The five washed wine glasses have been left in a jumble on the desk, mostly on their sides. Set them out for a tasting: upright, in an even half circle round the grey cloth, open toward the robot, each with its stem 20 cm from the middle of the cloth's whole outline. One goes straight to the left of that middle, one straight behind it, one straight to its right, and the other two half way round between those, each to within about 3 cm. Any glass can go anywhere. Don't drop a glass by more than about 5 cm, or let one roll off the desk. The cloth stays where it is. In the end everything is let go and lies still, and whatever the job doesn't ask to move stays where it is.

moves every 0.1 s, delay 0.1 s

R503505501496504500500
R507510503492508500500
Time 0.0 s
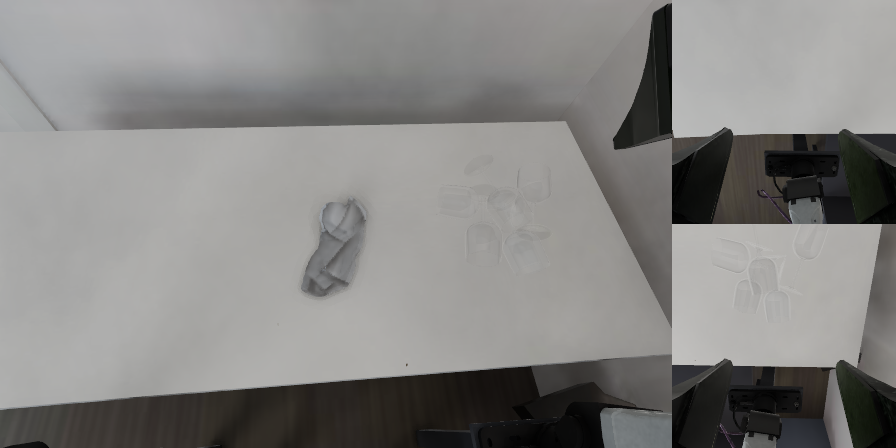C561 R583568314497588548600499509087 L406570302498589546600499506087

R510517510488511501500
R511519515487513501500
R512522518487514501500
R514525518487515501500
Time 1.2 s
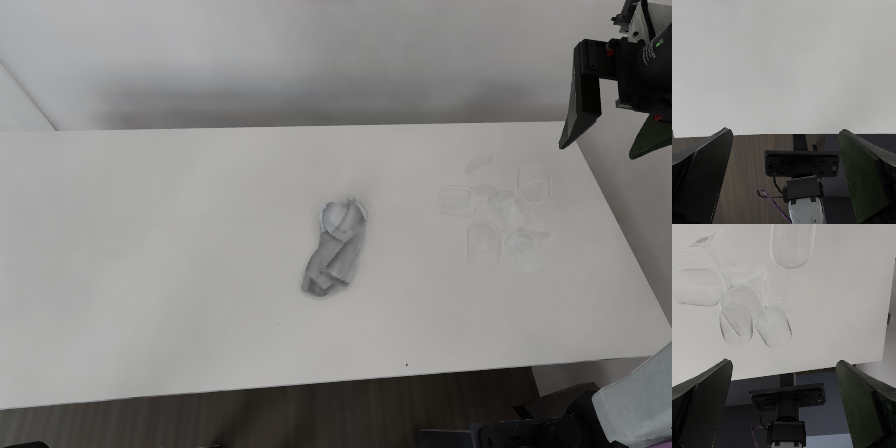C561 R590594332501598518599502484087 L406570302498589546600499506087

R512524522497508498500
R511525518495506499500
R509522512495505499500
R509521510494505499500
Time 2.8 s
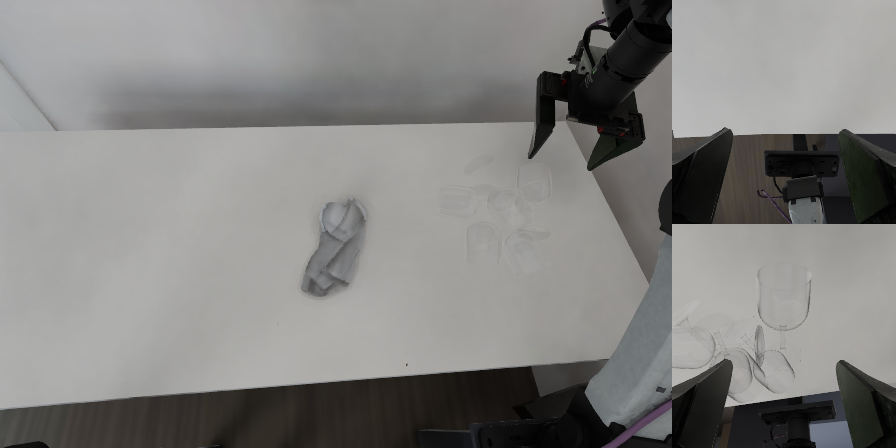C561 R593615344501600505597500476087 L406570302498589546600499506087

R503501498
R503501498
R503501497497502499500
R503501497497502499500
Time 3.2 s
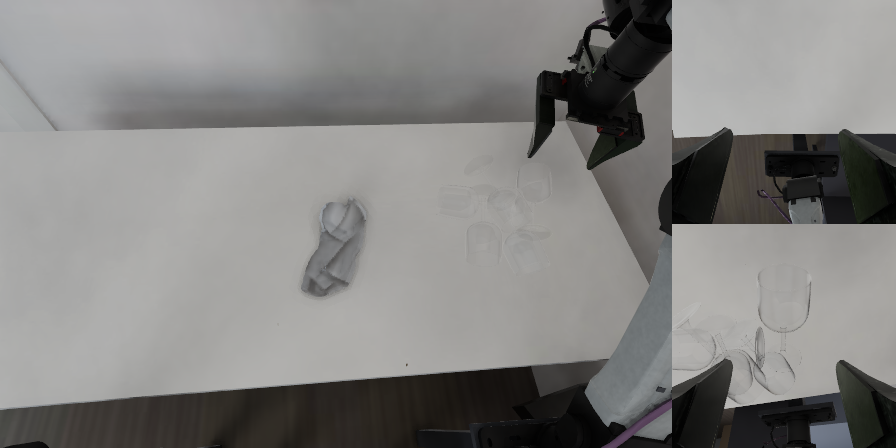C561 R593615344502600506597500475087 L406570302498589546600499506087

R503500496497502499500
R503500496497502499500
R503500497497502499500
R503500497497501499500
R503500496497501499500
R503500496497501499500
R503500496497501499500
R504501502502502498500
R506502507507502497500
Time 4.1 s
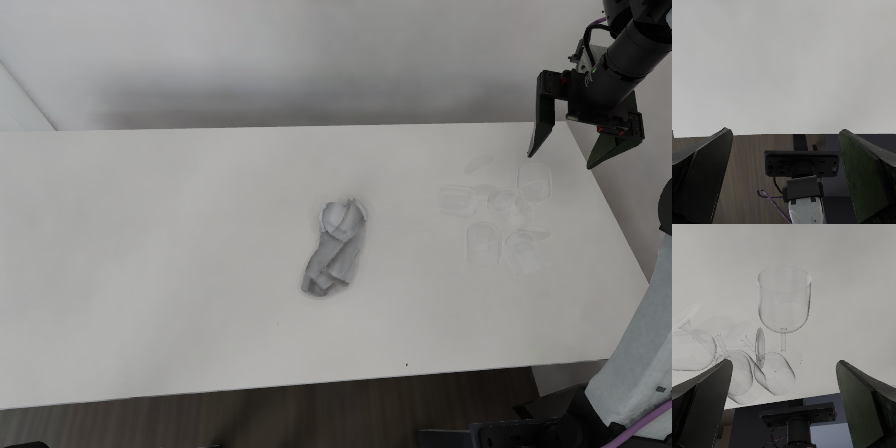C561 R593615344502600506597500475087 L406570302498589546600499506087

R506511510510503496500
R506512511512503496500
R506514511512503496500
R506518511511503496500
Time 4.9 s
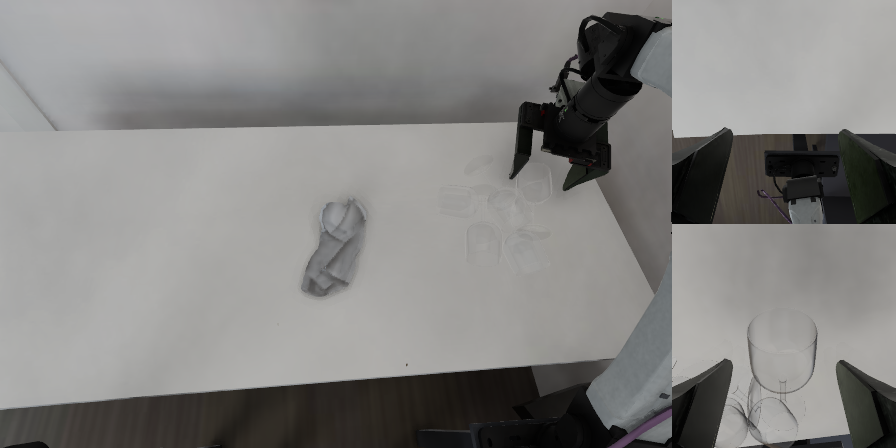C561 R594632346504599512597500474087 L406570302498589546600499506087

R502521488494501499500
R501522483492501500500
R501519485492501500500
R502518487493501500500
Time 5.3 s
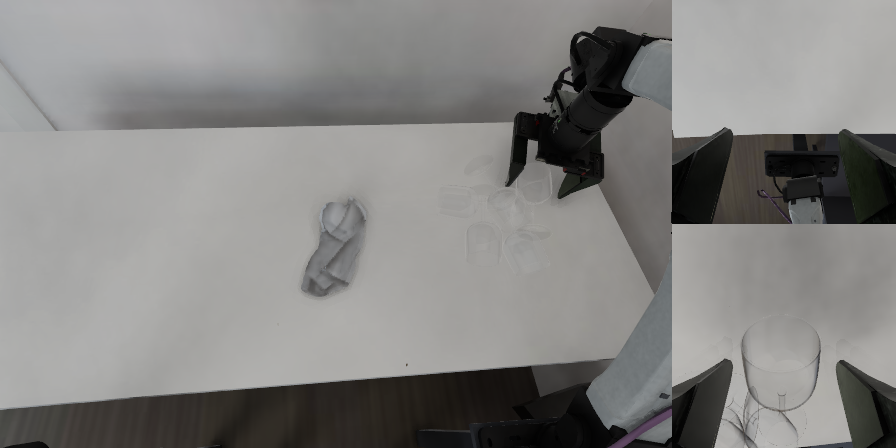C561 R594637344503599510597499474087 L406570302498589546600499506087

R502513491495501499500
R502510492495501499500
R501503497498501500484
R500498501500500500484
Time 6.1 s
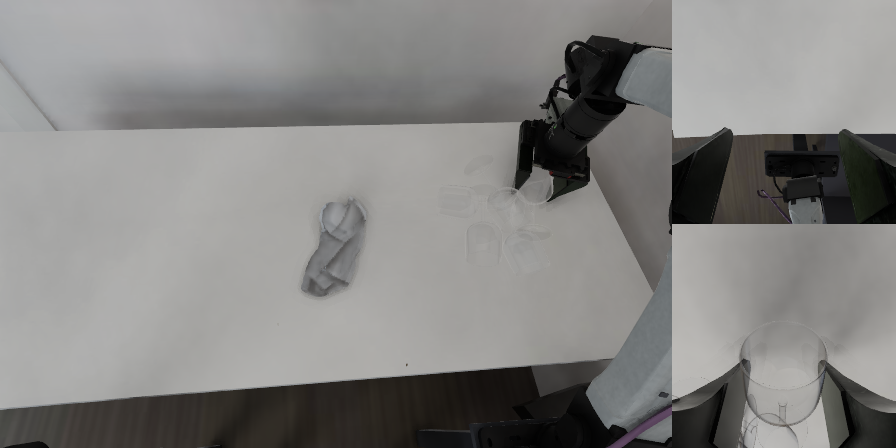C561 R594639343503599509597499474057 L406570302498589546600499506087

R500498499499500500460
R500499498499500500460
R502487490496499501490
R502476482493498502490
R504466479492498502490
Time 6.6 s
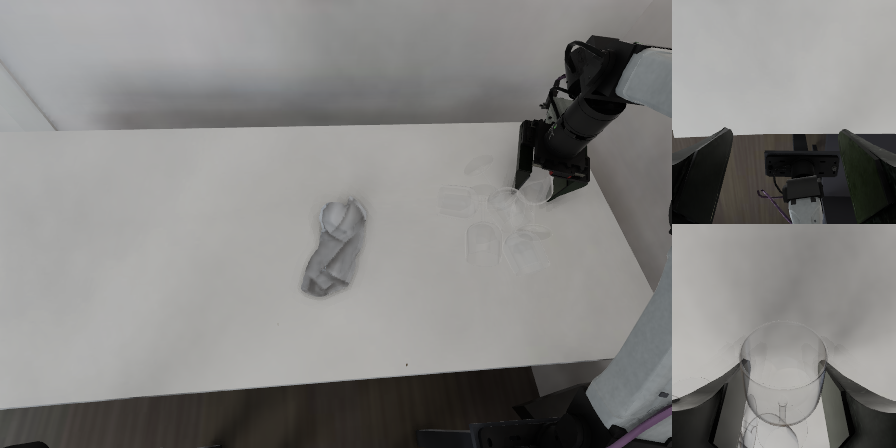C561 R594639343503600509597499474057 L406570302498589546600499506087

R506457478492498502490
R508448485496499502490
R508441491499499501490
R506447496500499501490
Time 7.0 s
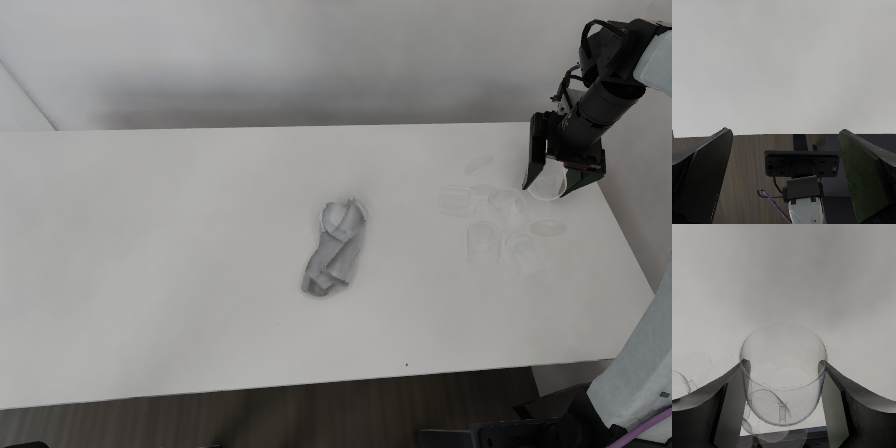C561 R596631342503600506597499474057 L406570302498589546600499506087

R504456498500499500490
R501471492
R500483487495499501490
R500491485494499502490
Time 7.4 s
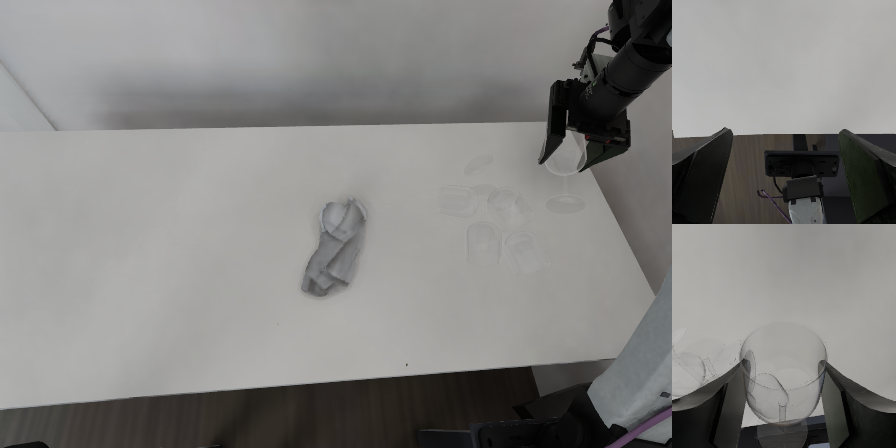C561 R597620346504599512596499474057 L406570302498589546600499506087

R500493486494499502490
R500493488495499501490
R501493489496499501490
R501493490496499501490
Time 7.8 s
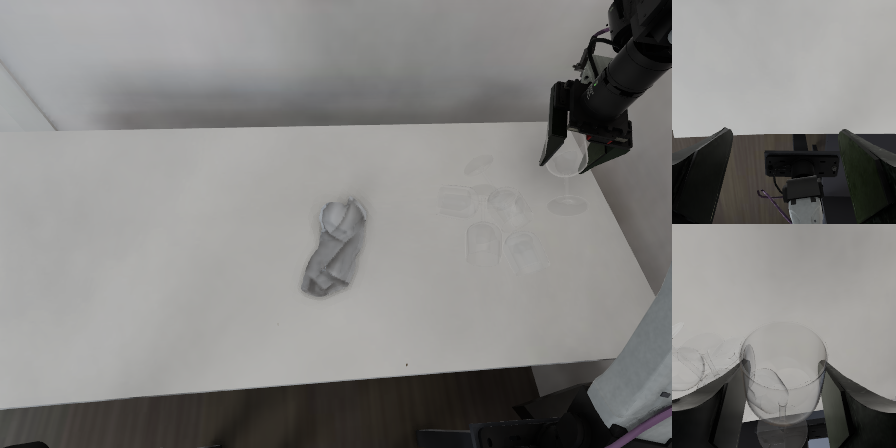C561 R597620345504599510596499474057 L406570302498589546600499506087

R500493490496499501490
R501493490496499501490
R500493490496499501490
R500493490496499501490
R500493490496499501490
R500493490496499502490
R500493490496499502490
R501494491497499501490
R501496492497499501490
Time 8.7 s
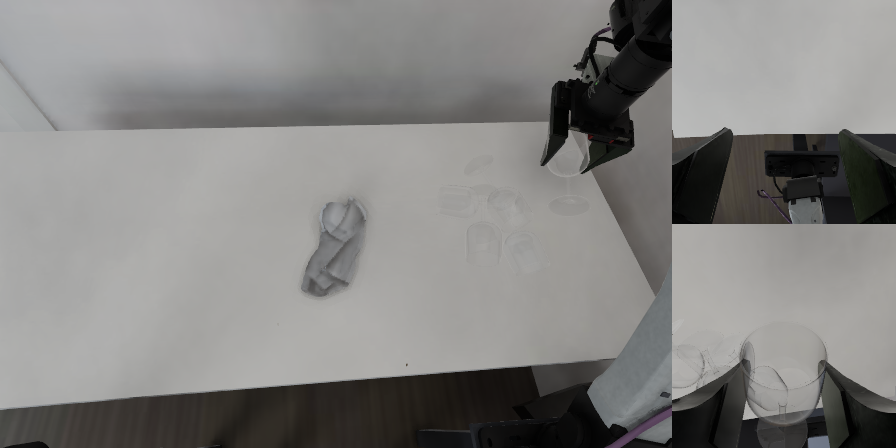C561 R597619344504599509596499474057 L406570302498589546600499506087

R501496492497499501490
R501496492497499501490
R501496492497499501490
R501496492497499501490
R500496492497499501490
R500496493
R500497496
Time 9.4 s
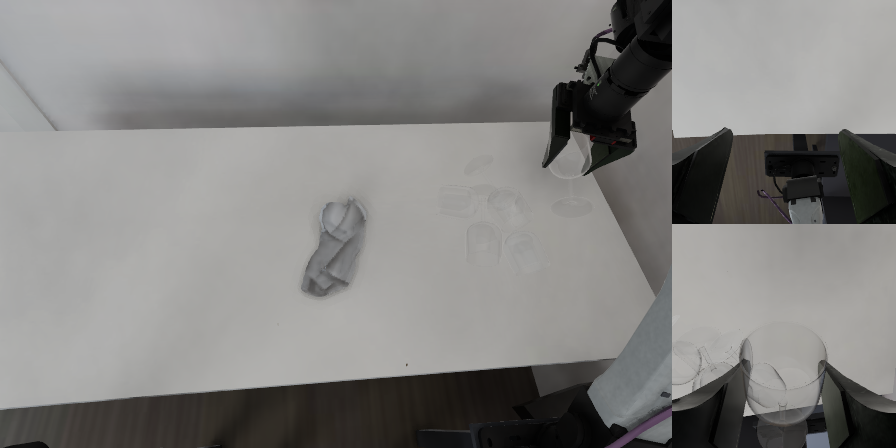C561 R597619343503600508597499474057 L406570302498589546600499506087

R499497497
R499497498
R500497498
R500497498
R499497498
R499497498
R499497498
R499497498
R499497498
R499497499
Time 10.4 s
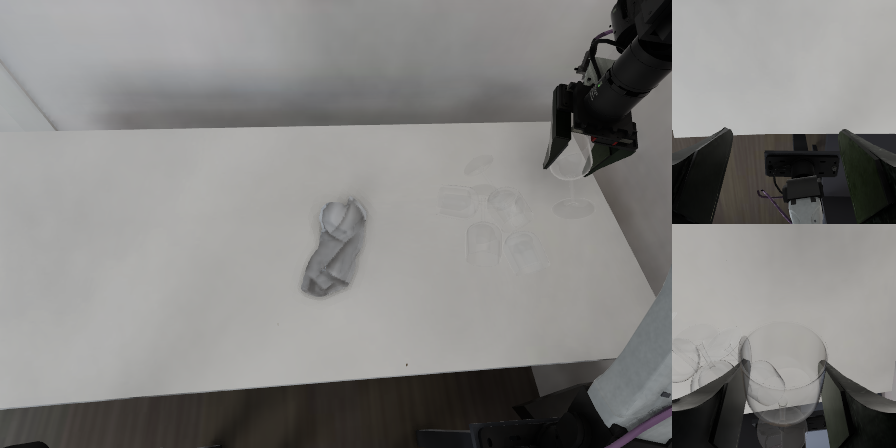C561 R597619342503600507597499474057 L406570302498589546600499506087

R499497500
R500498500
hold
hold
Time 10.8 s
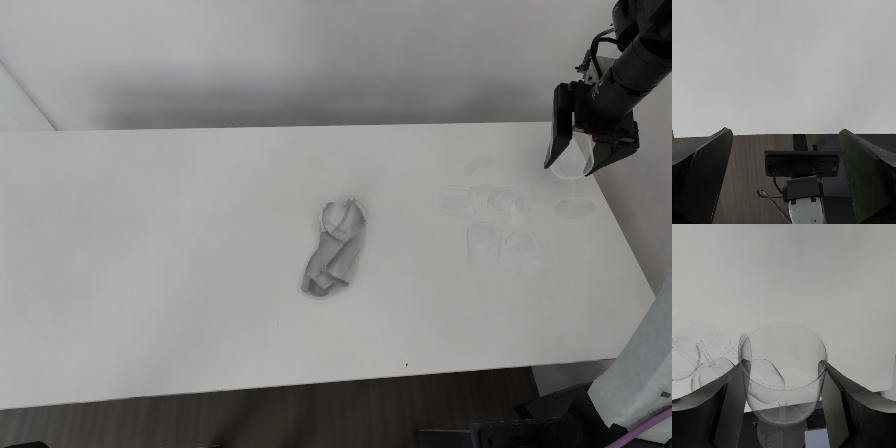C561 R597618342503600507597499475057 L406570302498589546600499506087

hold
R495488501503498498490
R491476503506495495490
R485467506509492492490
R481459508512489489490
R475450515517487486490
R473445522520486484490
R470442525523486484490
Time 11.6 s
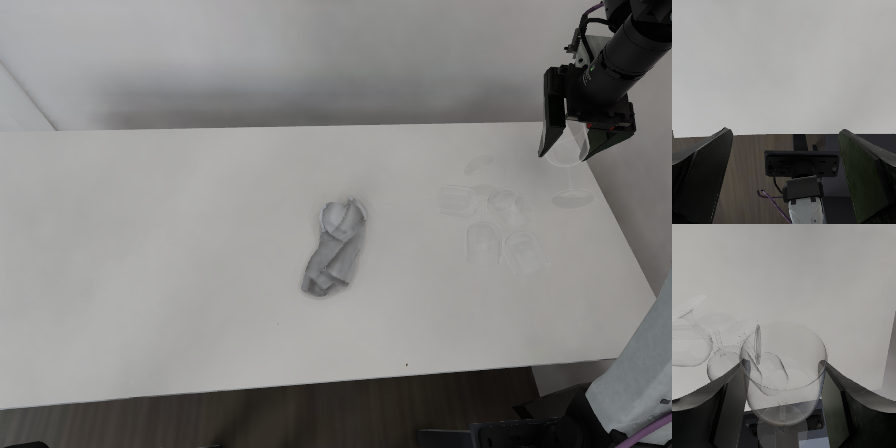C561 R590610345508599515599494485057 L406570302498589546600499506087

R467441527525486484490
R464441524526486484490
R462438526529487485490
R461438527531488486490
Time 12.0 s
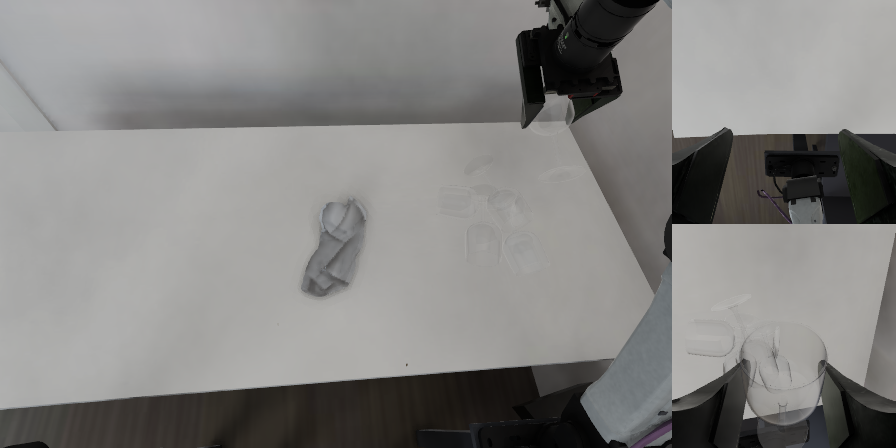C561 R578597349515593532599483501057 L406570302498589546600499506087

R459437528533489488490
R458438528534491490490
R456438528536492491490
R454440527537493493490
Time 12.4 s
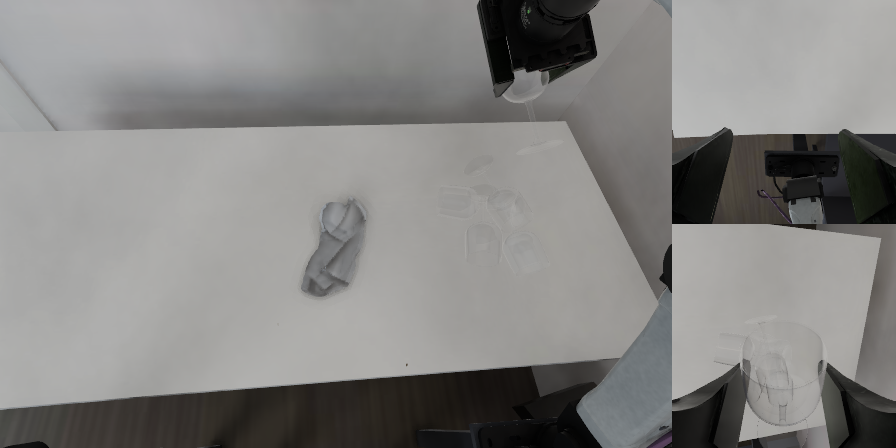C561 R563584353517583554596473511057 L406570302498589546600499506087

R453442526538495495490
R455448523536497497490
R458451522536499499490
R465454520533500501490
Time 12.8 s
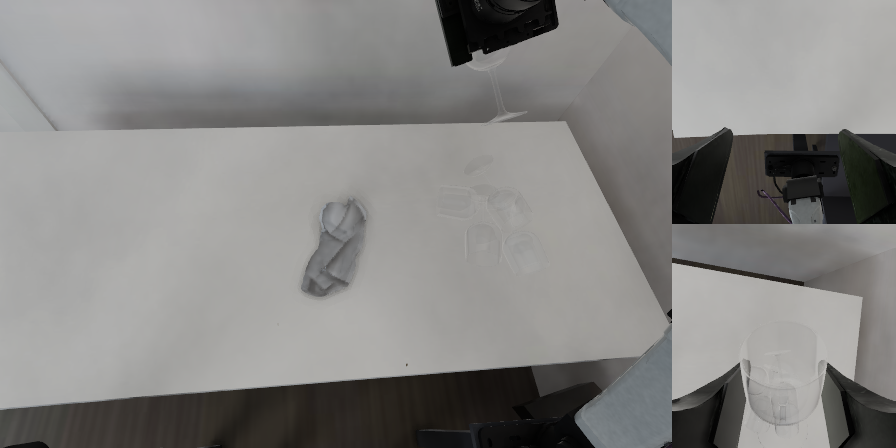C561 R547574357515566574592464514057 L406570302498589546600499506087

R465454517534501504490
R462452515535502506490
R466454511533503507490
R462452510534503510490
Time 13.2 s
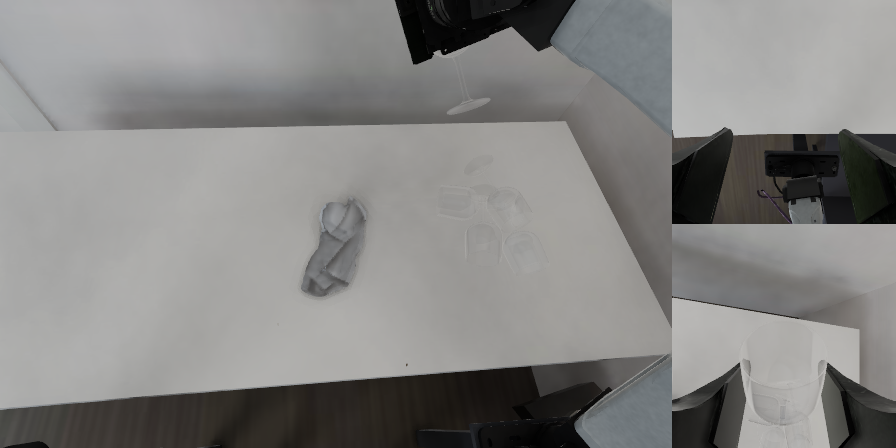C561 R535571359512551585591460511057 L406570302498589546600499506087

R462452508535504512490
R470454507531505512490
R468461506530505514490
R467468508529506515490
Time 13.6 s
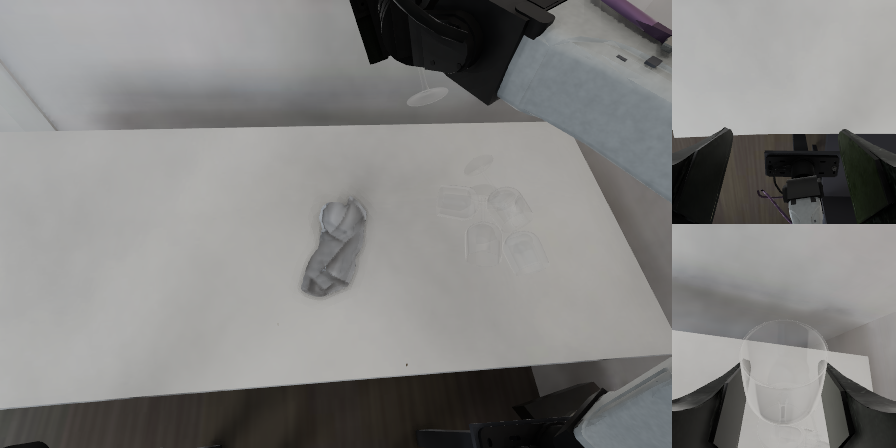C561 R524568361509534594592461506057 L406570302498589546600499506087

R468477507526506515490
R463482503526506516490
R460489501525506517490
R457499497524507517490
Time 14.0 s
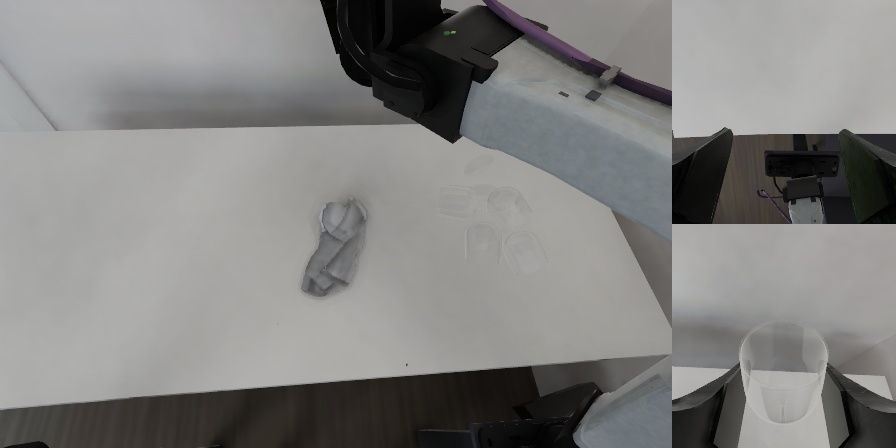C561 R514565361508516598595468498057 L406570302498589546600499506087

R457504494523507518490
R460507492521507520490
R465508491520508521490
R477502493517507519490
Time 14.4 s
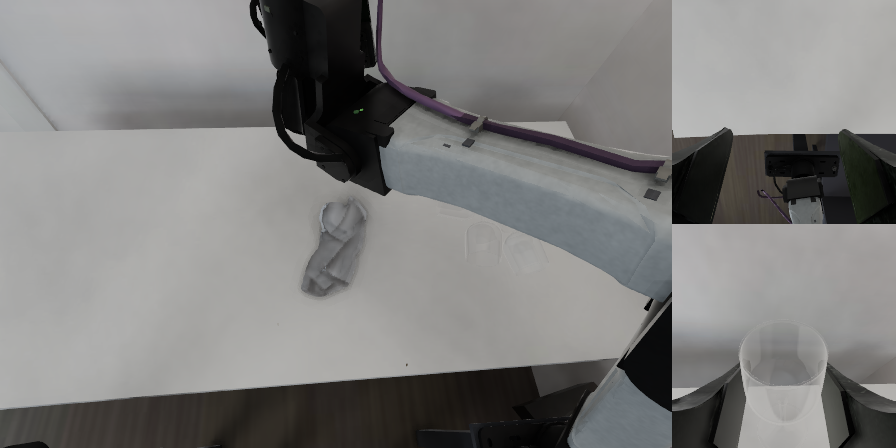C561 R500571360509503600597477492057 L406570302498589546600499506087

R480508491515507519490
R480514489514506519490
R481516488512505518490
R476524486511504518490
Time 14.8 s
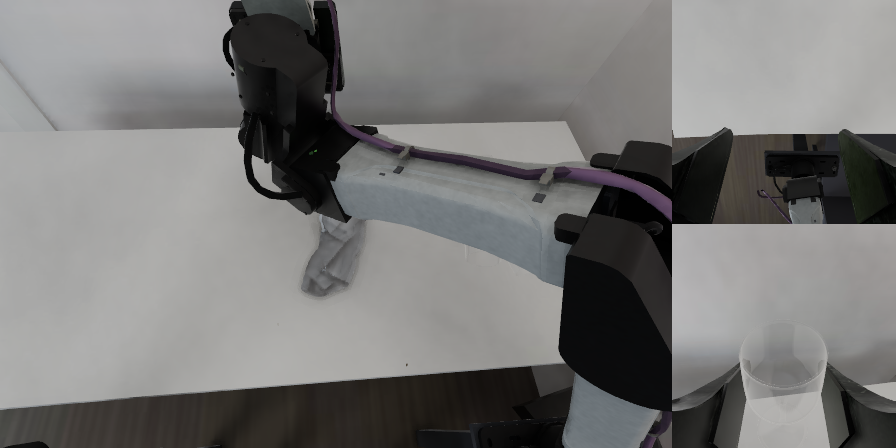C561 R492576359513493599598489486057 L406570302498589546600499506087

R475526486511505519490
R478521487511505519490
R478522487510504518490
R479517487509503518490
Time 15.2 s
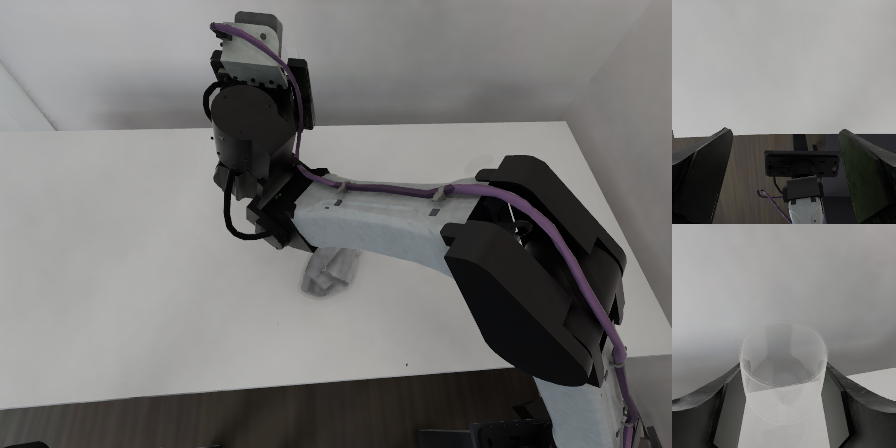C561 R485589357517490598598496483057 L406570302498589546600499506087

R479518488509503518490
R482514489508502516490
R483522490505500511490
R485525491503499507490
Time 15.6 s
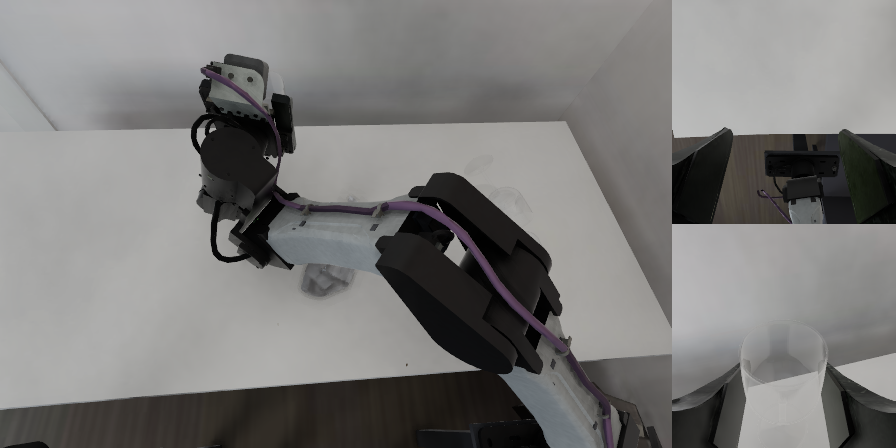C561 R479597356520488597598504480057 L406570302498589546600499506087

R484525492503498506490
R485524493502498505490
R488521492502498505490
R491516492503499506490
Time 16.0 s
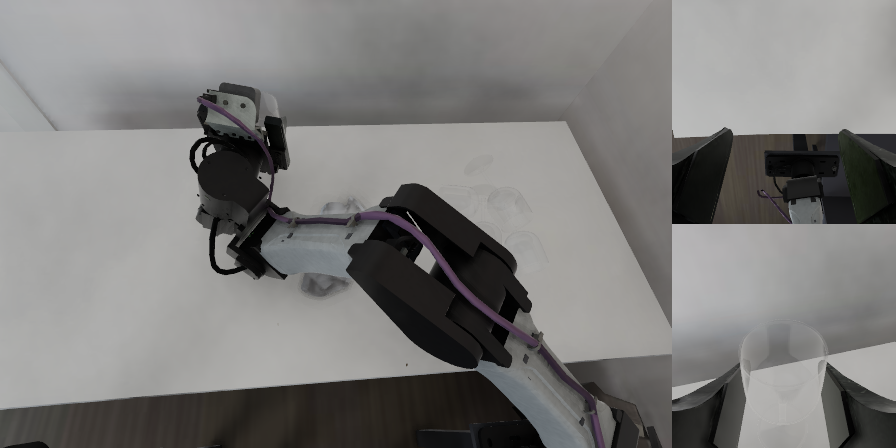C561 R476607356519489598598501481057 L406570302498589546600499506087

R492513493504499507490
R493511493504499508490
R494509492504499507490
R494506492504499507490
